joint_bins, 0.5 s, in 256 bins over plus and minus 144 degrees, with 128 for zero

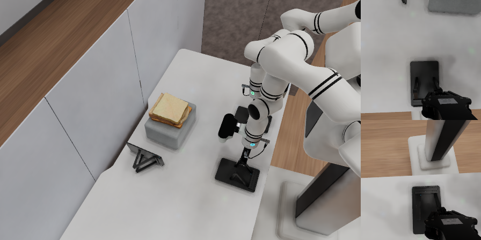R joints 49 102 -129 -92 59 97 -110, 218 -128 78, -14 1 -99, 4 100 0, 10. L joints -124 -99 38 -101 -174 3 143, 218 91 75, -1 0 -100, -3 -100 0, 10. Camera 262 628 1021, 21 -55 -81, -94 -35 0

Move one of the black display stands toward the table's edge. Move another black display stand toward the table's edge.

128 129 127 129 127 127 127 0 127 129 128 127 128 129 128 141
